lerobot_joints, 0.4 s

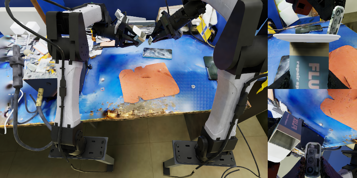R joints 8 119 113 -77 -47 64, 397 -46 197, -3 73 -68, -82 -41 -40, 21. L joints -5 141 121 -78 77 103, 442 26 153, -13 -97 -22, -98 15 -9, 37. Camera -75 1 562, 53 5 -85, 5 -100 -3
{"right_j1.pos": 8.2, "right_j2.pos": 119.2, "right_j3.pos": 112.6, "right_j4.pos": -77.4, "right_j5.pos": -46.7, "right_j6.pos": 64.3, "right_grip.pos": 22, "left_j1.pos": -5.4, "left_j2.pos": 141.0, "left_j3.pos": 120.9, "left_j4.pos": -77.7, "left_j5.pos": 77.2, "left_j6.pos": 103.3, "left_grip.pos": 40}

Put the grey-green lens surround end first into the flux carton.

{"right_j1.pos": 6.6, "right_j2.pos": 126.2, "right_j3.pos": 123.7, "right_j4.pos": -81.4, "right_j5.pos": -58.2, "right_j6.pos": 68.5, "right_grip.pos": 11, "left_j1.pos": -5.4, "left_j2.pos": 141.0, "left_j3.pos": 120.9, "left_j4.pos": -77.7, "left_j5.pos": 77.2, "left_j6.pos": 103.3, "left_grip.pos": 37}
